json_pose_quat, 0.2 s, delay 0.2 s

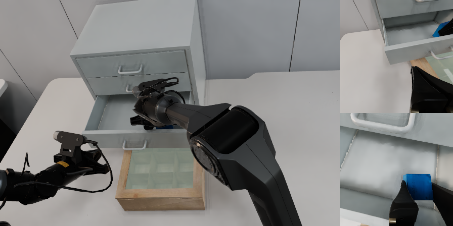R 390 17 144, 48 12 -87, 24 -97 0, 48. L 272 190 143, 78 -14 -61, -18 -98 0, 0. Camera -123 -197 779, 63 23 -74, 14 -97 -18
{"right": {"position": [0.390, 0.017, 0.144], "rotation": [0.032, -0.960, -0.114, -0.255], "gripper": 0.048}, "left": {"position": [0.272, 0.190, 0.143], "rotation": [0.039, 0.893, -0.080, 0.441], "gripper": 0.000}}

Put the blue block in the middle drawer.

{"right": {"position": [0.391, 0.019, 0.140], "rotation": [0.033, -0.959, -0.118, -0.256], "gripper": 0.043}, "left": {"position": [0.276, 0.189, 0.145], "rotation": [0.038, 0.891, -0.079, 0.446]}}
